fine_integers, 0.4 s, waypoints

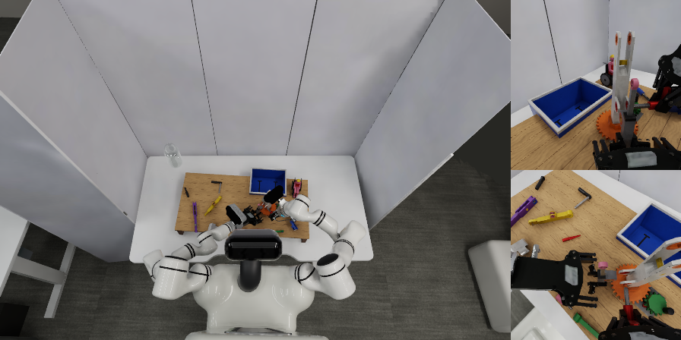R 340 -102 179, 25 22 -94, 66 -75 0, 14. L 360 -27 144, 57 -66 -50, -76 -65 0, 14. Camera -162 13 1510, 48 -2 -87, -1 -100 2
34037,-10167,17941,-27901,-10447,-4809,1359,36015,-2731,14368,21894,-10070,12663,1378

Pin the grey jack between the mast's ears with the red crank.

34037,-10170,17948,-27900,-10447,-4806,0,35627,-3072,14367,22177,-9687,12773,0
